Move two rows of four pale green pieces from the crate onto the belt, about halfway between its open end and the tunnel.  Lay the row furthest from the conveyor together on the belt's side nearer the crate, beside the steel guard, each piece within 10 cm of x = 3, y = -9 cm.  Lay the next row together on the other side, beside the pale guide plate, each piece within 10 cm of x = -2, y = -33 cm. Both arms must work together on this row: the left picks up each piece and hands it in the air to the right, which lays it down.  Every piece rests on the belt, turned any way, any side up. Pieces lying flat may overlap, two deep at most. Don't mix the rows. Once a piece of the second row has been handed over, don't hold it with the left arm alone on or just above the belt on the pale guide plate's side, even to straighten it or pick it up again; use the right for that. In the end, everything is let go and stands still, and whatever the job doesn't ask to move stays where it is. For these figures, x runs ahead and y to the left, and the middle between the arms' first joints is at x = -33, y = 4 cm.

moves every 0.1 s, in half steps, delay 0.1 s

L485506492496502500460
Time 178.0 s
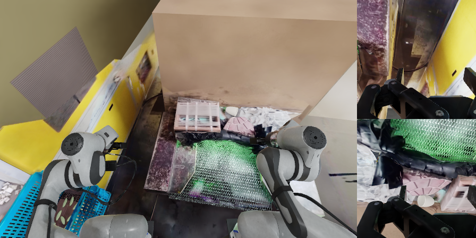C552 R596688363498588548400498498088e586643212 L417689357498588547400500497087e434643208

L468512482492502499460
L447518474490504501460
L441520471488506501460
L447520472488504499464
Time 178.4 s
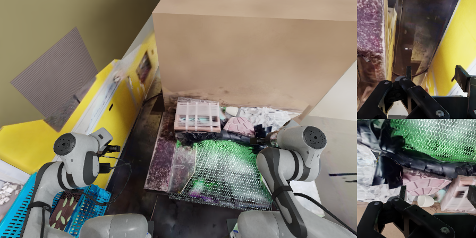C552 R596688363498588548400498498088e586643212 L409692353499591542400499499061e434643208

L445518473488504499474
L443520471488506501483
L441522471488506501493
L441522471488504501500
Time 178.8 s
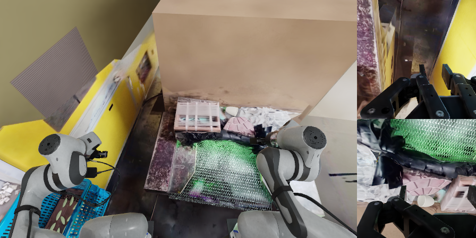C552 R596688363498588548400498498088e586643212 L398696346501594534400500503030e434641210

L441522469488504501500
L441520469488506501500
L441520471488506499500
L439522471486504498500
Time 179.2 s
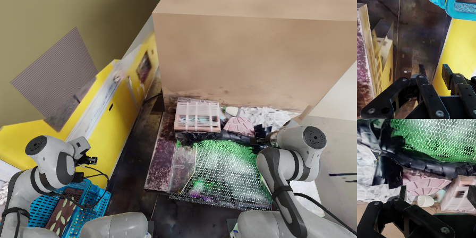C552 R596688363498588548400498498088e586643212 L386701340502597525400500506030e433637213

L441522471488504501500
L443520471488506501500
L441520467488506501500
L439520469488504499500
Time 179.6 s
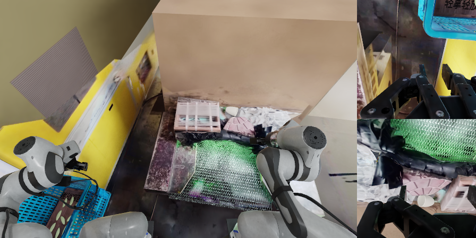C552 R596688363498588548400498498088e586643212 L374706333503599516400501510030e431633218

L443522471488504501500
L443528469488504501500
L445528469488504501500
L447532472492504499500
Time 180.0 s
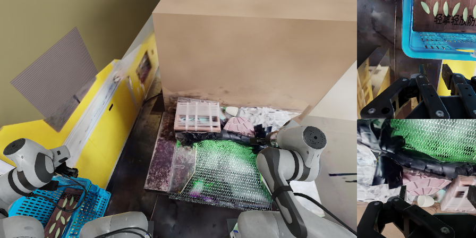C552 R596688363498588548400498498088e586643212 L362711327503600507401502512030e429629225

L449536472494504499500
L451540472494502501500
L453542472
L457546475496500502500
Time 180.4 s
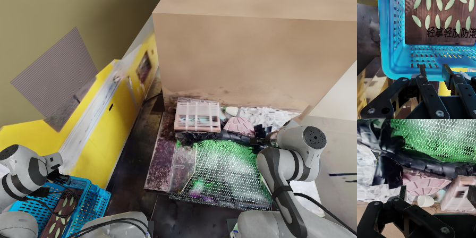C552 R596688363498588548400498498088e586643212 L352719321503600502401503514030e426626230

L459548473
L463552476
L465554476
L467556476
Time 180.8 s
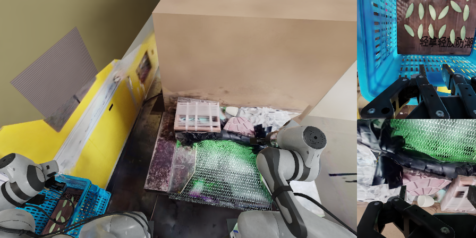C552 R596688363498588548400498498088e586643212 L344729315503600500401503513030e423623236

L468556478500500502500
L466558478
L468556478500498502500
L466554478
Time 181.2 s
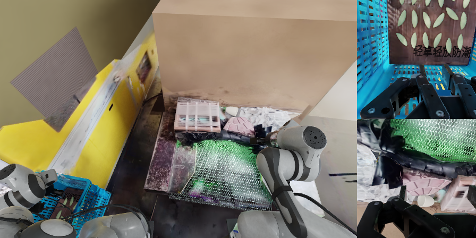C552 R596688363498588548400498498088e586643212 L337741309502600500401502513030e419621243

L468556478
L467556476500500502500
L466554478
L470548480
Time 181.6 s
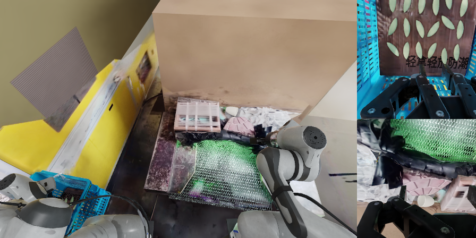C552 R596688363498588548400498498088e586643212 L331752304501600500401501512030e413620254

L472542483502498502500
L477534487
L487520492
L489516493
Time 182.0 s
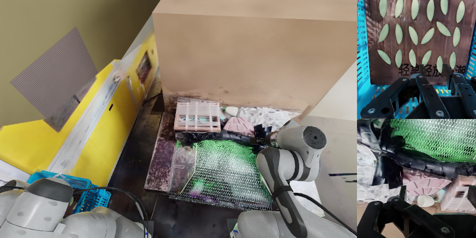C552 R596688363498588548400498498088e586643212 L327760301500600500401500511030e408620264

L487514492
L491518495
L491516495
L491512493
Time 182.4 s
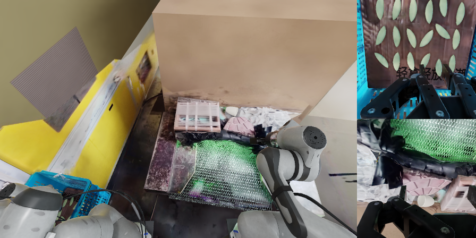C552 R596688363498588548400498498088e586643212 L325763299501600501401501511030e404622259

L491512495
L491512495
L490512497
L494506499
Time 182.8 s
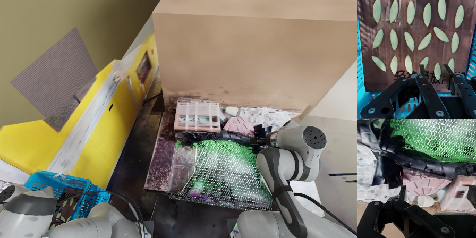C552 R596688363498588548400498498088e586643212 L323766298501600501401500511030e401623257

hold
hold
hold
L496510514504498500500
L493518525508498499500
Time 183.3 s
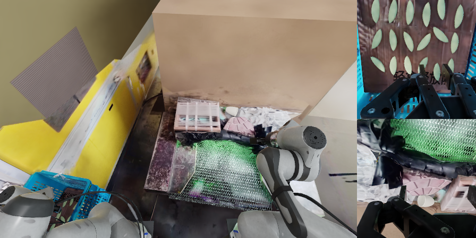C552 R596688363498588548400498498088e586643212 L323766298500600501401500511030e399625255

L489534545514500498500
L482540552517498496500
L487532541512498497500
L487530539510500497500
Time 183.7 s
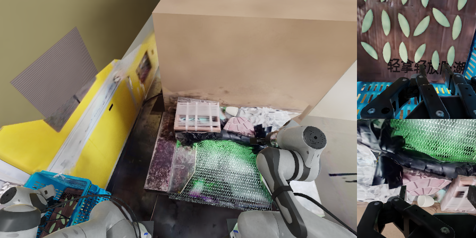C552 R596688363498588548400498498088e586643212 L321773307502599511400501510030e390631250

L485534545512498497500
L489536547514498498500
L488540531510500499500
L488536517506500501500
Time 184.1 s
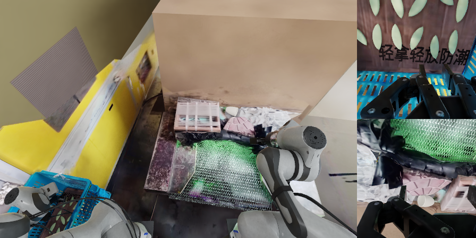C552 R596688363498588548400498498088e586643212 L319780316504598520400502509030e380639247

L491538525506500499500
L491534523506498499500
L493516507
L496514502
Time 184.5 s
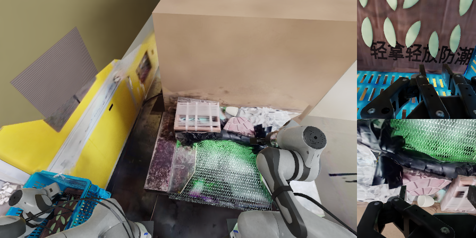C552 R596688363498588548400498498088e586643212 L317786320505597524400503509030e375645246

L496516504
L496520504
L496518504
L498516502502500500500
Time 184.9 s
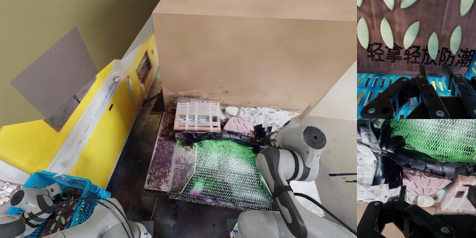C552 R596688363498588548400498498088e586643212 L317789321505597524400503508030e373647247

L498516504
L498518504
L496512502
L498504502
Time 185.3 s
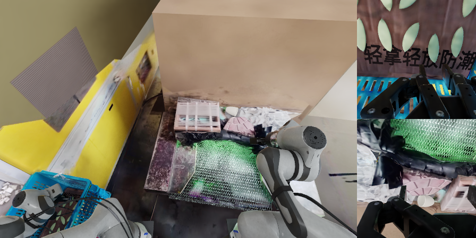C552 R596688363498588548400498498088e586643212 L317792321505597524400503509030e371649247

hold
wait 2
L496520502
L494538503502500500500
L493534505
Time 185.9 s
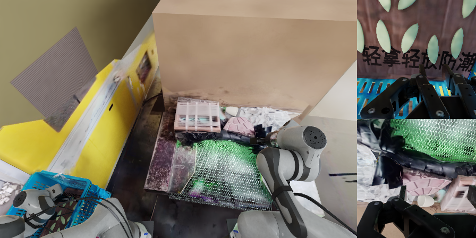C552 R596688363498588548400498498088e586643212 L316794321505597524400503509030e370650247

L493528505
L494520501
L495526505502500500500
L497526506
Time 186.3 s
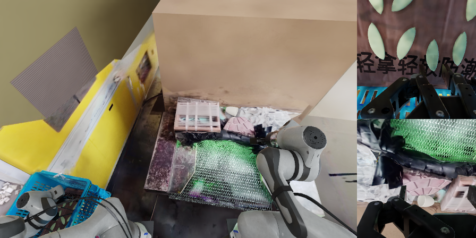C552 R596688363498588548400498498088e586643212 L316800322505597525400503509030e367655248

L496520498
L498514500
L500510502
L500514502
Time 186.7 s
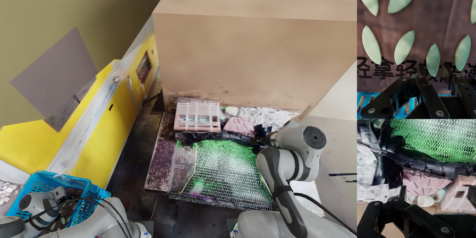C552 R596688363498588548400498498088e586643212 L315803322505596526400502509030e365658248

L500516500
L498514502
L498508502500500500470
L498506502500500500470
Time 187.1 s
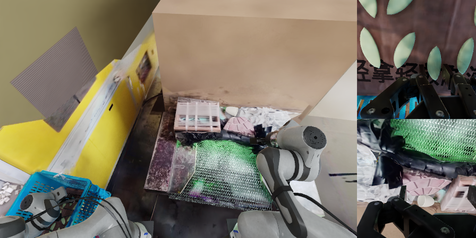C552 R596688363498588548400498498088e586643212 L315805322505596526400502509029e364660248

L500506502500500500472
L498506500500500500481
L498506500500500500481
L498506500500500500481
L498506500
L498506500
L498506500
L498506500
L498506500
L498506500
L498506500
L498506500
L498506500
L498506500
L498506500
L498506500
L500490498
L500474498
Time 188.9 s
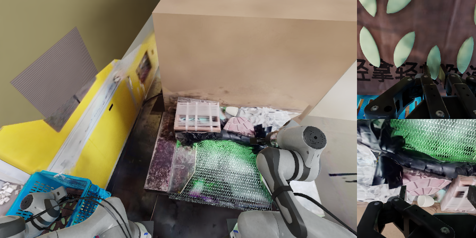C552 R596688363498588548400498498088e586643212 L315805323504596526400502509019e364659248

L507446493
L514430487
L514434485
L518440484498502498490
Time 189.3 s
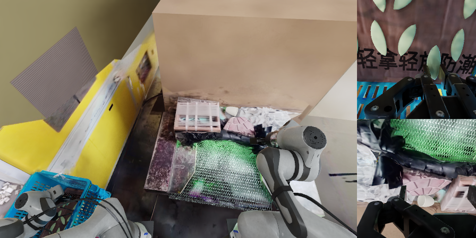C552 R596688363498588548400498498088e586643212 L316794321504596526400502508019e370652245

L522440480498504500490
L527432475
L520452480498502500490
L522456482
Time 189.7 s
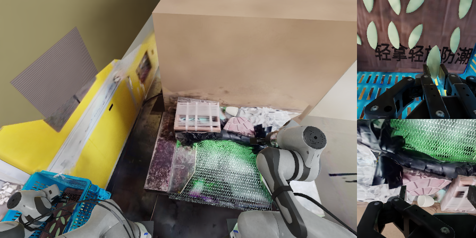C552 R596688363498588548400498498088e586643212 L320782317503597524400501510019e379642242

L522450484498504498490
L530434471
L521452476496502500490
L524454487
